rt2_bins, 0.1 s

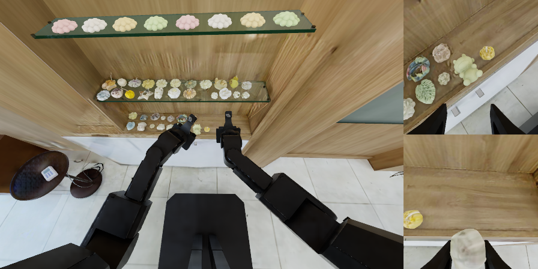R 548 -92 173, 74 -7 -67, -1 -100 9, 30. L 513 84 204, 65 -31 -70, -58 -79 -20, 41. Base. Camera 218 25 716, 49 1 -87, 1 -100 0

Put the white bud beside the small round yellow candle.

0 130 130 121 127 131 127 195 128 128 128 128 128 128 147 128 128 128
